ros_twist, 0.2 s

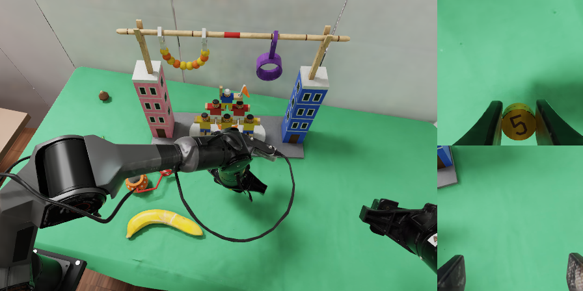R 215 -329 255, 62 -5 -78, -10 -99 -2, 67. L 293 -40 59, 14 -3 -99, -25 -97 -1, 21. Camera 10 -66 724, 49 11 -86, 21 -98 0

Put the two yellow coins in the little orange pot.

right_twist: {linear: {x: 0.000, y: 0.000, z: 0.000}, angular: {x: 0.00, y: 0.00, z: 0.00}}
right_gripper: {position: 0.068}
left_twist: {linear: {x: -0.003, y: 0.125, z: 0.022}, angular: {x: 0.02, y: 0.03, z: 0.00}}
left_gripper: {position: 0.000}
